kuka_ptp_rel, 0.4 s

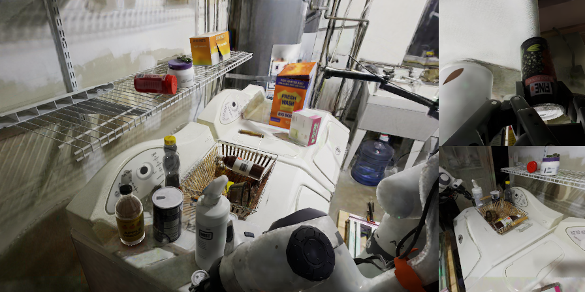R joints -49 -32 98 -141 -1 160 71, 426 350 65, 56 -14 -82, 24 97 1, 40. Camera 270 648 634, 34 -78 -52, -91 -42 5

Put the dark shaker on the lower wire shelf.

PTP_REL {A1 3.97, A2 1.12, A3 -5.05, A4 1.87, A5 -0.68, A6 -3.96, A7 -1.29}
GRIP(0.0)
